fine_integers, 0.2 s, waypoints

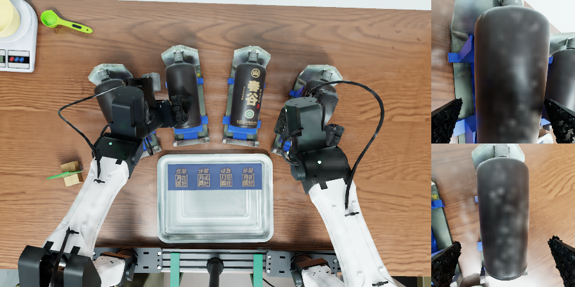R 395 -223 157, 46 -33 -83, -34 -92 18, 89. L 441 112 110, 55 -47 -69, 1 -82 57, 88. Camera 301 6 851, 4 0 -100, 3 -100 0
39494,-22327,15679,27395,-4142,7574,8923,44114,11162,11035,24434,2439,7280,8846

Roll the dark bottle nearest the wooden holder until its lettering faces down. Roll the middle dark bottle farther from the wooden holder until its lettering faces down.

39494,-22326,15679,27398,-4119,7570,8940,41797,12866,13752,24246,2167,7468,8940
